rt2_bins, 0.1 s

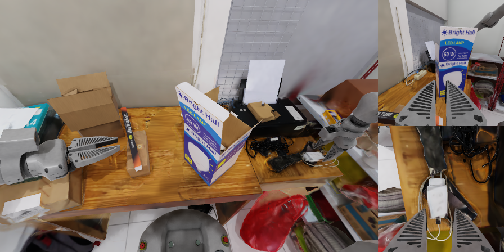R 424 -687 47, 2 -10 -100, 100 -2 2, 63. L 332 216 297, 42 -87 -25, -90 -43 0, 22. Base. Head -4 48. Camera 55 22 679, 67 -7 -74, -6 -100 4

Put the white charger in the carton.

0 127 128 125 128 129 129 130 128 128 128 128 128 128 205 128 128 128 128 128
